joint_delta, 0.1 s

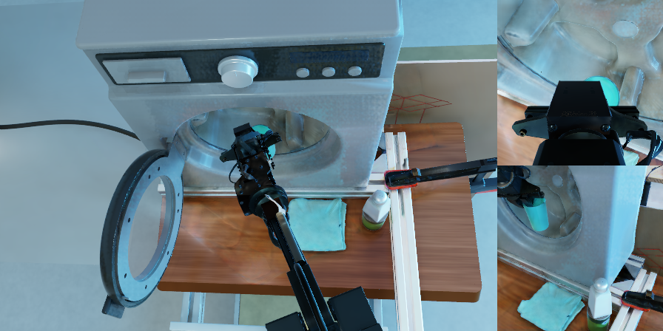R joints 23 -5 30 0 24 0, 329 138 198, 62 21 -76, 37 -93 4, 10. Camera -35 10 952, 39 15 -91, 6 -99 -14

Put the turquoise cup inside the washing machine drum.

R485556452498497501493
